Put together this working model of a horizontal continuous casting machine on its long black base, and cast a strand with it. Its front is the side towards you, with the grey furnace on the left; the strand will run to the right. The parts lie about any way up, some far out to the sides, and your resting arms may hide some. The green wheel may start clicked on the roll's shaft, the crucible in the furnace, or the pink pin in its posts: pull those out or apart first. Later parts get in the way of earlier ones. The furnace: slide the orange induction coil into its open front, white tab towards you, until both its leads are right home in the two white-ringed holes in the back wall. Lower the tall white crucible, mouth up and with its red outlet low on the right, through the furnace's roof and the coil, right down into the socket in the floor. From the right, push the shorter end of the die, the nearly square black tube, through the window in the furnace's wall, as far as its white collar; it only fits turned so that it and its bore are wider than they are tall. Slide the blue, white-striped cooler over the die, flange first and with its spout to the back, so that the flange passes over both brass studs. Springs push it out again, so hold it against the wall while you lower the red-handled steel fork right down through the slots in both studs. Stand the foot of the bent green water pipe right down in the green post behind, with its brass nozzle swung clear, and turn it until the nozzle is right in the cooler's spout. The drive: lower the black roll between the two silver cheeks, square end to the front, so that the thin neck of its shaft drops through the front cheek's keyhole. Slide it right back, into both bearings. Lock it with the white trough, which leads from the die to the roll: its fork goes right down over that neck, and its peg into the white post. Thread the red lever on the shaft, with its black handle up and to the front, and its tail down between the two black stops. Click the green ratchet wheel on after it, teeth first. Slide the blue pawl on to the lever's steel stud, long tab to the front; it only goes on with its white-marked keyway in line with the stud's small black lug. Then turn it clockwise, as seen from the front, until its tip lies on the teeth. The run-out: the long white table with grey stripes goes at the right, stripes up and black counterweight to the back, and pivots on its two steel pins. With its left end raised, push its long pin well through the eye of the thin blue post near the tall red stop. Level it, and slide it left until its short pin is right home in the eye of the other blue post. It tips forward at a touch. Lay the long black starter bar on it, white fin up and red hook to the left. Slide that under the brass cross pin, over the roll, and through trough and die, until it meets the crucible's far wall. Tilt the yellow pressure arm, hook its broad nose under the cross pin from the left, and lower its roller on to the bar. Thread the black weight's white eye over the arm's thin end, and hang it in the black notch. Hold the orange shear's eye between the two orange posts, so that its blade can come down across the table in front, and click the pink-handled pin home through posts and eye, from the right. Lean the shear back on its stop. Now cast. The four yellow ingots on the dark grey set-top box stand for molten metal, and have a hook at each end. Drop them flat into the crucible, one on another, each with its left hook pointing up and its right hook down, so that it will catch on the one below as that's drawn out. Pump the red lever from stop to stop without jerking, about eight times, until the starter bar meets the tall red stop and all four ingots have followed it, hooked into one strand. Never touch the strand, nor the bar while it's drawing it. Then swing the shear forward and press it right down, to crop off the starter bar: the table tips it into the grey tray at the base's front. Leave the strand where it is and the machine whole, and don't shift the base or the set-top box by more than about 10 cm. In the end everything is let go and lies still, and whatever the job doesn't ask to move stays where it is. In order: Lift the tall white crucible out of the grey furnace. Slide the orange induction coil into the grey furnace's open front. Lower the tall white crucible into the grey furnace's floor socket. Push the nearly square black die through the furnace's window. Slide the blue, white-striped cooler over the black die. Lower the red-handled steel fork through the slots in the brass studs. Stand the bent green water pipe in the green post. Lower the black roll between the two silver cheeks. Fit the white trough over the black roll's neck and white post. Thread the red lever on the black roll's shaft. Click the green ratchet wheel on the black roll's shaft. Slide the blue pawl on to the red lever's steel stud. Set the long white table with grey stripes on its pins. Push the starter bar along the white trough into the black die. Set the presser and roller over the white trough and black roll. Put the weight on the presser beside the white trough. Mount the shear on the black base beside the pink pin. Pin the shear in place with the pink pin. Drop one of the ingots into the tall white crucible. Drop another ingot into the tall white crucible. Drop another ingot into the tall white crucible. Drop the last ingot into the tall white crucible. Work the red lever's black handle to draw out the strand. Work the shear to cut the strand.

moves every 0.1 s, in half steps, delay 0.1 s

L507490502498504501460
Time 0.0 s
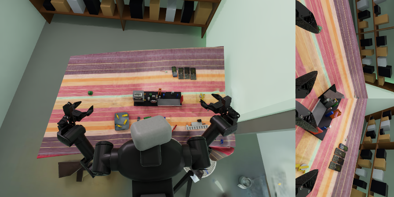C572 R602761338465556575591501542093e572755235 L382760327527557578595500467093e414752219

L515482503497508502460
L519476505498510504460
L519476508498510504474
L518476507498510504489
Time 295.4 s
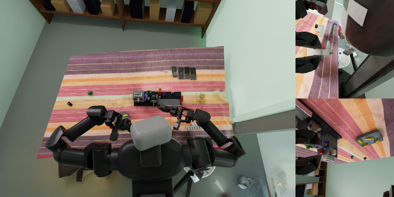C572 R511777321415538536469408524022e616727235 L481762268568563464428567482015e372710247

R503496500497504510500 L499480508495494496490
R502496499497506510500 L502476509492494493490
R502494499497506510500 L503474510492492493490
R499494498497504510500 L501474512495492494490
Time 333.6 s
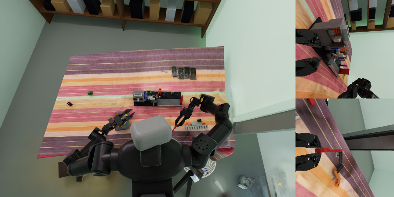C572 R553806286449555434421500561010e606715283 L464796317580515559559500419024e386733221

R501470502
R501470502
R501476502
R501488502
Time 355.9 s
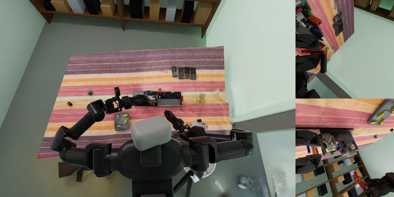C572 R528785313436524573516411543020e626705249 L493741329592524531539449423009e376717248

R519520498483502498500 L524498495510512513492
R519518498482500496500 L525496493508514511492
R511508502490500497500 L518496497505508506492
R510508503492502499500 L515508496505506506492
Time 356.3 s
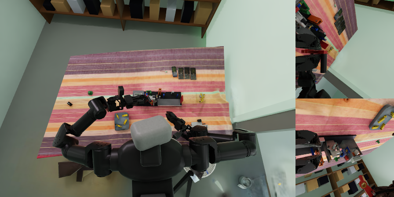C572 R531789311437534570515417553020e628702248 L497742328592529526537456418009e378719253

R514516499486502498500 L518520494506510511492
R519518498485500497500 L521522491507514512492
R520518500485500497500 L522520496507512512492
R512510503490502497500 L515512496506508508492
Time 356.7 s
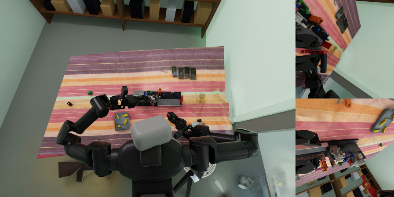C572 R534792310438542567515423562020e628700248 L500745327591535521534463414009e380720257

R506502505 L510514497505508506492
R498498504 L510524497504508509492e515514513
R501500504 L512528496506510511492e519516515
R501500504 L512526496507510510492
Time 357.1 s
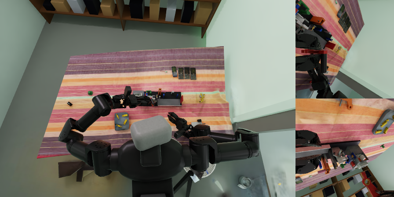C572 R535793310439544566515425564020e628699248 L502750327590540517531468411009e383722260

R501498504 L510524500507510510492
R501498504 L512526496504510509492
R501500504 L510528497506510511492
R498498504 L509530496506510511492
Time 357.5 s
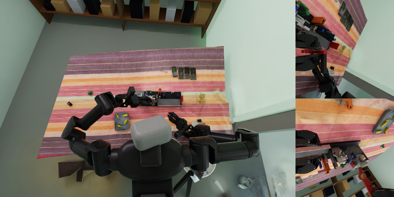C572 R535793310439544566515425564020e628699247 L504755326588546513527474407009e386723263

R498498504 L509530496506510511492
R498500504 L509530496506510511492
R501500504 L508518497504506505492
R501500504 L506518498504506505492
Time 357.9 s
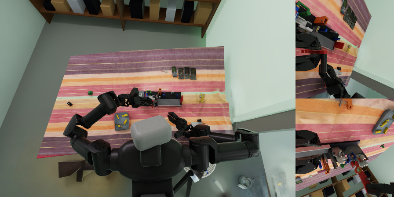C572 R535793310439544566515425564020e628699248 L505760326585551509522479405009e388724267

R501500504 L507526500504508509492
R501500504 L510530497506510511492
R501500504 L509528496506510511492
R501500504 L508530497506510511492
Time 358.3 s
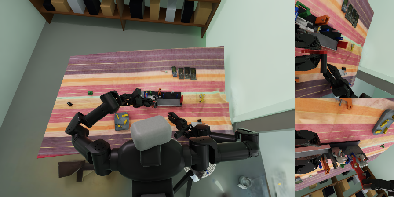C572 R535793310439544566515425564020e628699248 L507765325583556506518484403009e390724269

L506520498505506506492
L506520498505506506492
L506524498504508509492
L509528496504510509492
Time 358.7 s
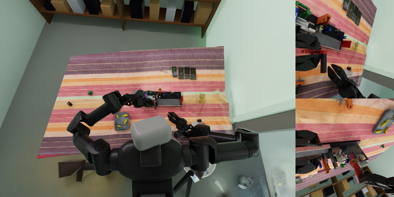C572 R535793310439544566514424564020e628699248 L507770325580560504514488402009e391725271

L509530498506510511492e520510513
L509530498506510511492e520510513
L509520496504506505492
L506522495505506506492
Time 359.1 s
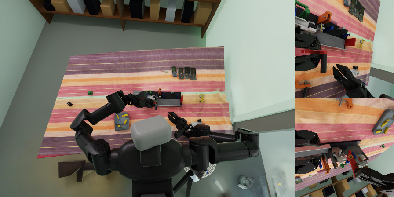C572 R535793310439544566514424564020e628699248 L509775325576565501508492401009e395726274

L506526498504508509492
L508526497504510509492
L506526501504508509492
L507522500505508506492
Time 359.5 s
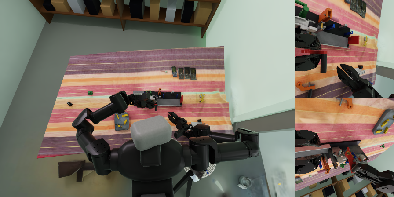C572 R535793310439544566514424564020e628699248 L510780324572569500503496400009e397726276

L506520498505506506492
L504518499503506508492
L504516502502504506492
L502514506
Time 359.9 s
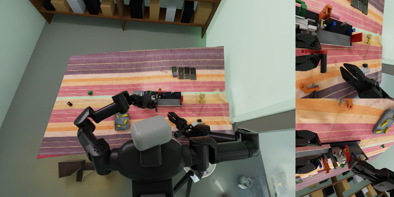C572 R535793310439544566514424564020e628699248 L511784324569572498499498400009e399726278

L501514504
L501512504
L502512503
L502512503501502502492
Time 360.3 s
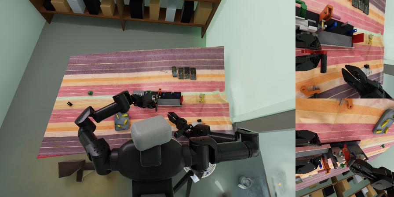C572 R535793310439544566514424564020e628699248 L511786325568573498499499400009e400726279

L503510500
L504510502
L502508503
L501510504501502502492
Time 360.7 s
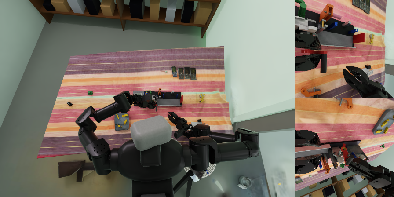C572 R535793310439544566514424564020e628699248 L511788326568573498498499400009e400726279

L502510503
L502510503
L502508503
L501510504501502502492
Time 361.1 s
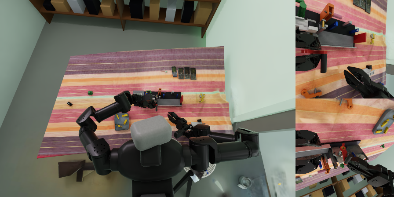C572 R535793310439544566514424564020e628699248 L511790326568574498498499400009e401727279

L501510502
L501506502
hold
hold
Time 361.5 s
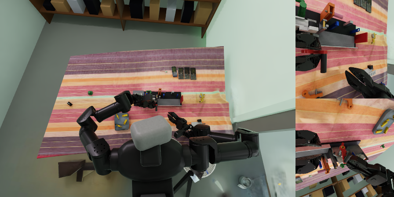C572 R535793310439544566514424564020e628699248 L511791327567574498497499400009e402727280

hold
L503498500
L504496502
L503498510
L502498516
L499500516
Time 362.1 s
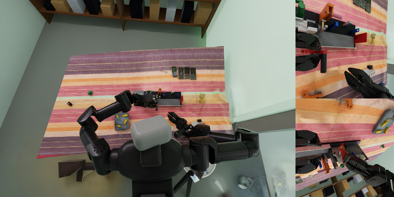C572 R535793310439544566514424564020e628699248 L512791328567574497497499400009e402727280

L501500514
L502500516
L501498517
L501500514
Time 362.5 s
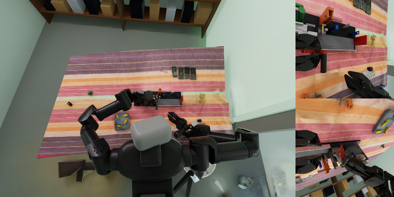C572 R535793310439544566514424564020e628699248 L512791331567574497497499400009e404726281

L501500514
L501500512
L500500513
L500500507
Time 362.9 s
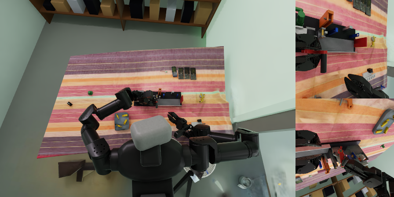C572 R535793310439544566514424564020e628699248 L512791333567574497497500400009e405726283

L500500507
L502498509
L500498513
L501500512
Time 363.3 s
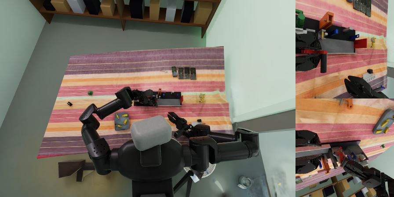C572 R535793310439544566514424564020e628699248 L512791335567574497497499400009e405726283

L500500510
L500498510
L500498510
L500498513
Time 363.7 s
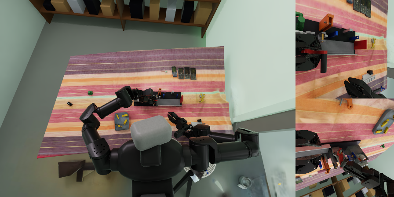C572 R535793310439544566514424564020e628699248 L512791336567574497497499400009e406726284

L500500513
L500500507
L501498504
hold
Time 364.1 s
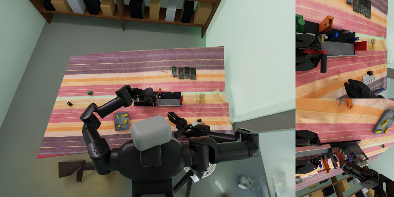C572 R535793310439544566514424564020e628699248 L512791338567574497497499400009e407726285

hold
hold
hold
L502502503502500506492
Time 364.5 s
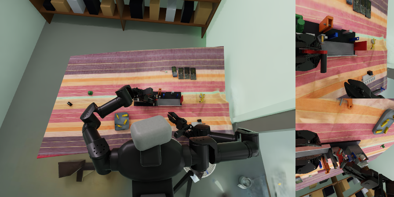C572 R535793310439544566514424564020e628699248 L512791338567574497497499400009e407725285

L507502502502500513492
L508502501502500516492
L508502501502500516492
L508502501504500515492
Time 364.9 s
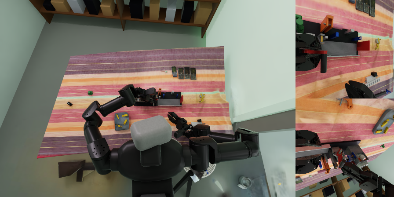C572 R535793310439544566514424564020e628699248 L513792338561580498497499400009e411724288

L508502501502500516492
L508502501502500516492
L510502503501500517492
L510504503502500519492
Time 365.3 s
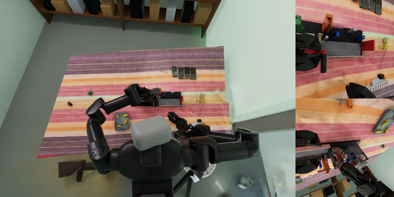C572 R535793310439544566514424564020e628699248 L514792338551586498497500400009e416722292

L508502501502502513492
L504500502
hold
hold
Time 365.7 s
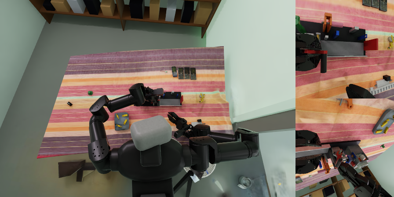C572 R535793310439544566514424564020e628699248 L516793338545590498496500400009e421720295

hold
L500500503500500500514
L500500503500500500511
L496488501500500500509
L490480497
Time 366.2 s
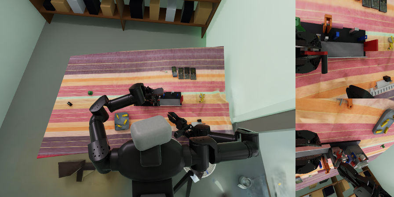C572 R535793310439544566514424564020e628699248 L515792339544590499496501400017e421720296

L486474495
L486478495
L486478495500498500521
L482480496500496500521
